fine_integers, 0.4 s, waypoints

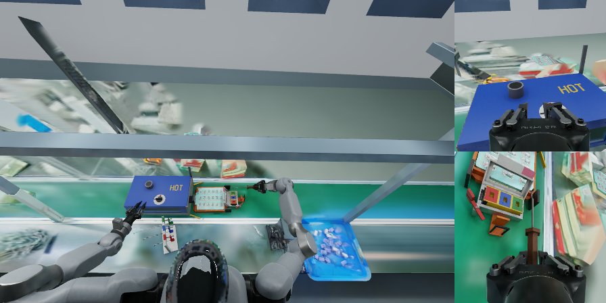R 665 -281 121, 41 50 -76, 86 6 51, 19. L 470 441 238, 92 -15 -37, -17 -99 -1, 28. Camera -62 -48 1348, 66 -2 -75, 0 -100 3
66475,-28123,12057,18567,22838,10851,1878,46968,44147,23757,25193,-2185,17127,2755

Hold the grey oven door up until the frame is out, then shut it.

66109,-31082,10323,19834,21216,10885,0,46975,44141,23773,25168,-2204,17136,2822
